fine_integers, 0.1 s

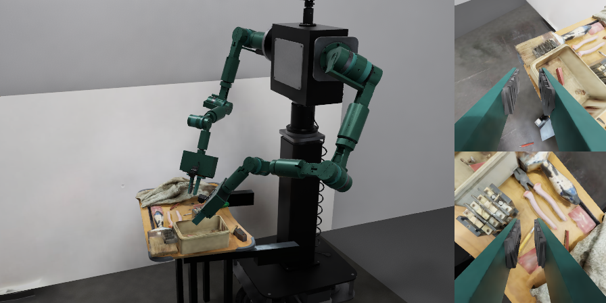R 419 -76 123, 32 26 -91, 69 -72 4, 17. L 488 233 160, 53 -35 -77, -55 -84 0, 25. Camera 900 1677 966, -32 -88 -34, -94 34 0
41910,-7583,12347,-27434,-11116,-6099,1713,48783,23332,16041,26710,-7912,9623,2456

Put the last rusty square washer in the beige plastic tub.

42721,-12176,8756,-28851,-9030,-4690,1612,48831,23585,15993,26691,-7903,9636,2444
